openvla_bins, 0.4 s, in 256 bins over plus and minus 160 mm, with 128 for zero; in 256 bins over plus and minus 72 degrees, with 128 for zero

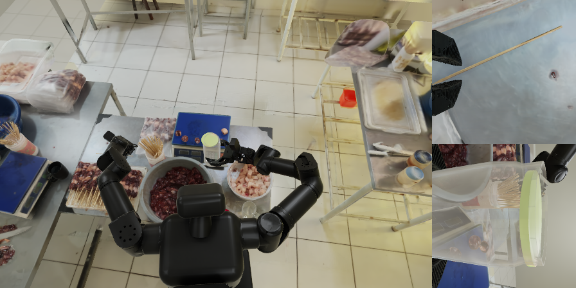R -54 37 1403, -91 -11 40, 31 -82 48, 90. L -542 67 1595, -25 27 93, 51 -78 36, 22. Camera 1427, -1 -51 -86

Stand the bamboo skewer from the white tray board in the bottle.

128 128 128 128 128 128 133 129 130 131 127 128 129 60
